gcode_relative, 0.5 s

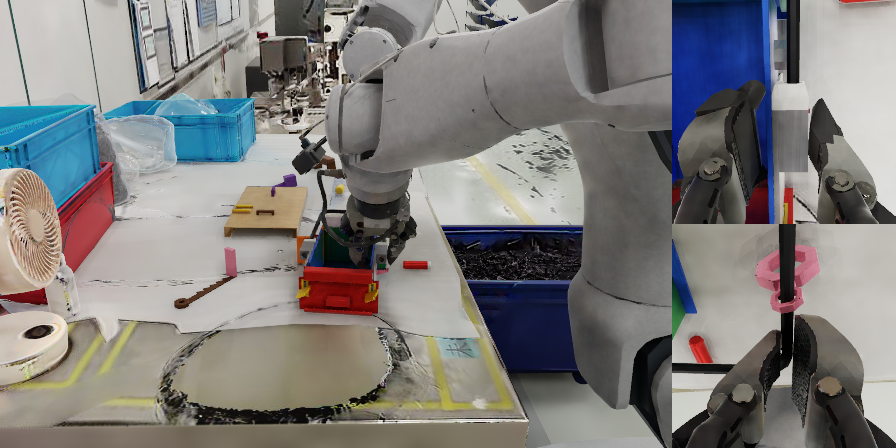R 370 -95 62, -2 1 -100, -16 -99 -1, 6. L 373 59 56, -7 -50 -87, -99 14 0, 22. Camera 447 791 400, -2 -93 -38, -100 2 0

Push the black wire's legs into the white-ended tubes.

T1 G91 G1 X2.3 Y9.6 Z0.2 A0.0 B0.1 C0.0 S0.0
T2 G91 G1 X0.0 Y0.0 Z0.0 A0.0 B0.0 C0.0 S0.0
